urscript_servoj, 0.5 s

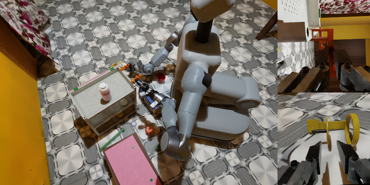R joints -47 59 -34 60 62 31 31, 554 -290 75, 91 -16 -37, -21 -97 -10, 26. L joints 27 -17 78 -129 -145 -40 46, 343 86 444, 83 -56 0, -1 -1 100, 8. Camera 208 707 1366, 9 -49 -87, -98 -18 0
servoj([-0.8132, 1.0267, -0.5930, 1.0483, 1.0838, 0.5460, 0.5426]) # right
rq_move(190) # right
servoj([0.4654, -0.2896, 1.3570, -2.2595, -2.5271, -0.7014, 0.8065]) # left
rq_move(235) # left

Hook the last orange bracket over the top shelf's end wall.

rq_move(188) # right
servoj([0.5116, -0.3030, 1.3208, -2.2337, -2.5218, -0.6934, 0.8118]) # left
rq_move(255) # left
